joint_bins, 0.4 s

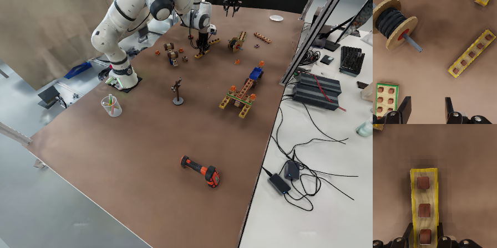R joints 25 50 41 -98 -42 132 9, 313 55 22, 0 0 -100, 97 -23 0, 32. L joints -3 -14 -23 -142 -6 130 56, 408 341 222, 0 -1 -100, -97 -25 0, 46. Camera 821 -1087 765, -29 48 -83, 87 49 -2

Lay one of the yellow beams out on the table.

128 128 128 128 128 128 128 0 128 128 128 128 128 128 128 131
